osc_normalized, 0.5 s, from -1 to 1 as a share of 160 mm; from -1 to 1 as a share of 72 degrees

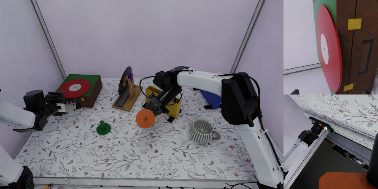R 266 7 160, -57 73 -38, -45 -67 -59, 20. L 424 416 119, 94 -8 -33, -32 3 -95, 67. Camera -166 -6 654, 76 3 -65, 3 -100 -2

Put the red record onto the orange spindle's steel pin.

[0.000, 0.000, 0.000, 0.000, 0.000, 0.000, 1.00, 0.160, -0.035, -0.077, -0.011, -0.107, -0.002, -0.23]
